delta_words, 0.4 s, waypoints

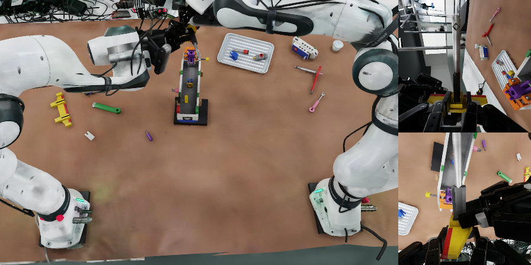R -27 813 810, -32 93 17, -94 -28 -21, 48. L -34 820 773, 82 30 49, -27 95 -11, 29. Camera 1221, 0 90 43, 100 0 0

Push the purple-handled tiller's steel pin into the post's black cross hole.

R tipaway 0 close 40 L left 53 up 2 near 37 tipaway 5 cw 7 tipleft 2 open 1
